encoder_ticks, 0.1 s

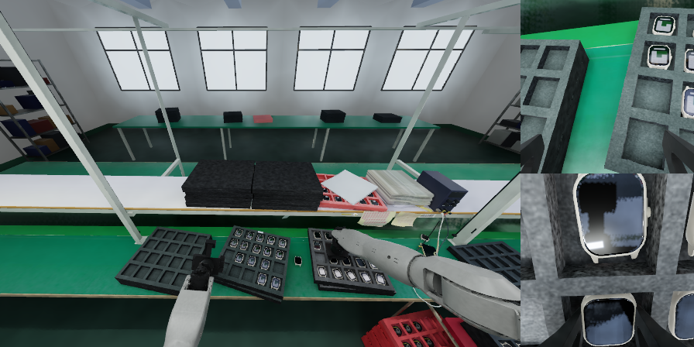R joints -54 -35 90 49 -116 -45 -32, 650 -340 71, 6 -7 -100, -14 -99 6, 38. L joints -6 8 0 -96 -1 40 -1, 589 292 191, 76 10 -64, 0 -99 -16, 89. Torso joints -87. Base. Camera 151 58 955, 84 0 -55, 0 -100 0
1430,1647,3078,2601,727,1538,1683,38,1975,2140,2050,952,2036,2505,2039,89,-87,0,0,2048

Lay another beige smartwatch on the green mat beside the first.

1429,1638,3077,2616,727,1538,1671,28,1975,2140,2050,952,2036,2505,2039,89,-87,0,0,2048
